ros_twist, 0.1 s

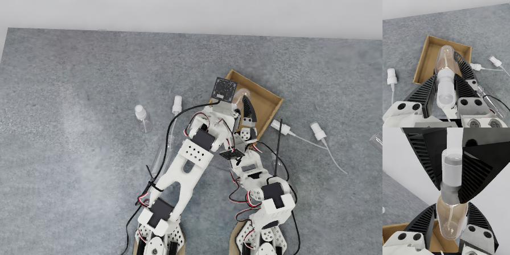R 266 -33 143, 93 31 18, 17 -82 54, 37. L 241 -24 172, 61 -34 -72, -31 -93 18, 21. Camera -6 50 848, 29 1 -96, 5 -100 1

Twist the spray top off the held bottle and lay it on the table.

right_twist: {linear: {x: 0.000, y: -0.002, z: 0.003}, angular: {x: 0.00, y: 0.00, z: 0.00}}
right_gripper: {position: 0.000}
left_twist: {linear: {x: 0.005, y: -0.002, z: 0.003}, angular: {x: -0.75, y: 0.41, z: 0.86}}
left_gripper: {position: 0.000}
